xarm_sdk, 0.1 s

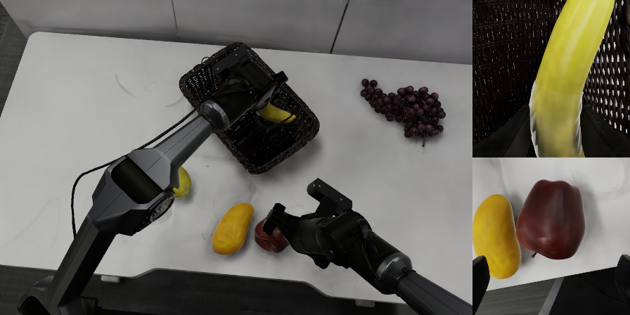R 197 -89 113, 17 28 -95, -35 -88 -32, 96. L 482 2 99, 35 -9 -93, 59 -75 29, 34. Camera 13 -12 937, 37 5 -93, 13 -99 0
right.set_servo_cartesian([196.7, -88.6, 112.6, -161.3, -2.8, -22.7])
right.set_gripper_position(815)
left.set_servo_cartesian([481.8, 2.4, 98.6, 162.6, -12.1, 41.9])
left.set_gripper_position(288)

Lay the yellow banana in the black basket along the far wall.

right.set_servo_cartesian([200.2, -83.5, 95.3, -161.2, -2.6, -22.9])
right.set_gripper_position(807)
left.set_servo_cartesian([482.0, 1.2, 44.5, 166.2, -9.1, 41.7])
left.set_gripper_position(0)
